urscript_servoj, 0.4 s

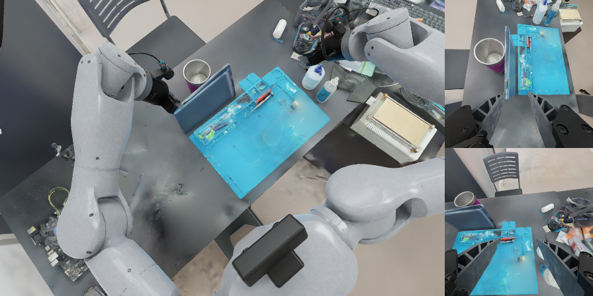R joints -42 30 32 -114 109 43 2, 358 -461 271, 58 4 -81, -2 -100 -7, 63. L joints -171 79 157 -58 -3 50 -89, 484 -64 240, -9 -41 -91, -99 -5 12, 41. Camera 138 30 953, 21 -16 -97, -61 -79 0
servoj([-0.7247, 0.5178, 0.5666, -1.9939, 1.8960, 0.7476, 0.0287]) # right
rq_move(60) # right
servoj([-2.9892, 1.3840, 2.7474, -1.0194, -0.0533, 0.8680, -1.5600]) # left
rq_move(130) # left

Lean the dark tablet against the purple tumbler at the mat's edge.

halt
